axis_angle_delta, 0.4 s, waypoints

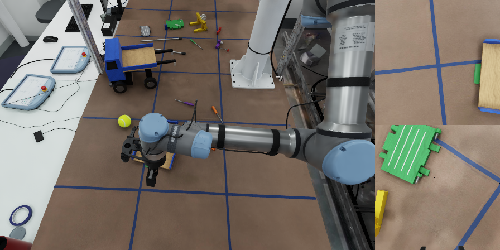R 448 -750 153, -5 8 -100, 55 -83 -10, 42. L 510 793 232, 10 -3 -99, -11 -99 2, 87. Camera 379 1118 998, 2 -57 -82, -100 -3 0

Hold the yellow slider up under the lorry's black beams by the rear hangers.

right position: -4.2 4.9 -3.9; rotation: 0.16 -0.12 0.98 43.2; gripper: 4.3
